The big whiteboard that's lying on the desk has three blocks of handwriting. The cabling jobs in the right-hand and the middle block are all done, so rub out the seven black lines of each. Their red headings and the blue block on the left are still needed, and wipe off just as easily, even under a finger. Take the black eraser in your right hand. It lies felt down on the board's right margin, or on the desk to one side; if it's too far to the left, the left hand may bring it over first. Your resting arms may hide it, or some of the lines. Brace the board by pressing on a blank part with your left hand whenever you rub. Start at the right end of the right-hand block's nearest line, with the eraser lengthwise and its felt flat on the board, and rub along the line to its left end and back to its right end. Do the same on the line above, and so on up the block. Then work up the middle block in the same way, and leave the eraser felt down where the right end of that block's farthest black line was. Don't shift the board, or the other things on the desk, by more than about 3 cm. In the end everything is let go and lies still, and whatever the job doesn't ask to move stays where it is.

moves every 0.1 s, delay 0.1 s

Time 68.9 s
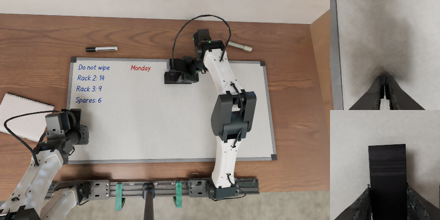C578 R532703327461592495497504600042 L432708268499594533600501502000

R503486501500500500531 L501500490496500500500
R504475502501500502515 L500487499500500500500
R507459508503500503525 L500474500500500500518
R511446512505500503519 L499460506502500500518
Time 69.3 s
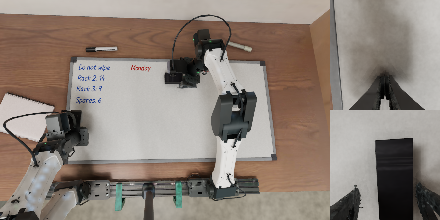C578 R535700324464593490497510599083 L433707264500596526600500502005

R513439504507500504509 L498448515506500501540
R514439494507500504500 L497443518508500501529
R514438474507500504500 L497448515507500501540
R514434461509499504500 L498453513506500501528
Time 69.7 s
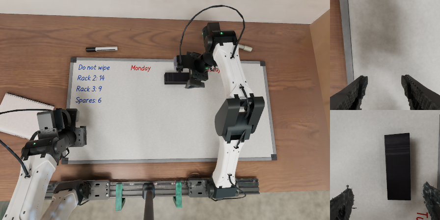C578 R540687321464593489498511599091 L433693265500596527600500502060

R511444459508499504500 L498463511506500501532
R509459464507499503500 L498470510506500501520
R504477478505499503500 L499478508505500501509
R501485490504500503500 L499483508504500501500
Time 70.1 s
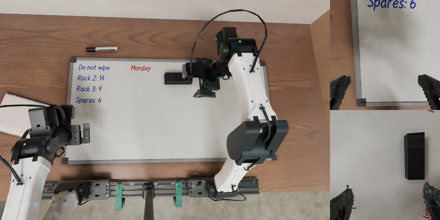C578 R544676309464593492497508600091 L433687266500596528600500502091

R499487498504500503500 L499486508504500501500
R498486501505500503500 L499487507504500501500
R498485501505500503500 L499487507504500501500
R498485501505500504500 L499487507504500501500
